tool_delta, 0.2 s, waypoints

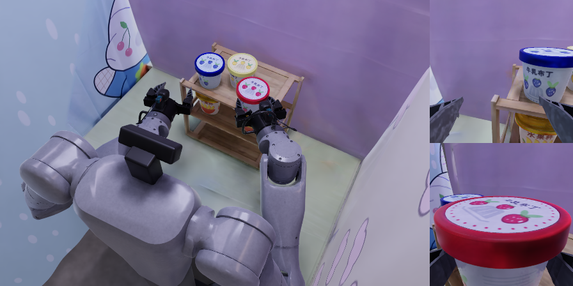R 106 757 667, -23 15 96, 97 0 23, 75. L -115 781 730, 25 14 96, 97 -1 -25, 82. Camera 1107, 0 83 56, 100 0 0

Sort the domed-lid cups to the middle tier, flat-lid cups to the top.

R502501499500502499496 L500500500501500500501
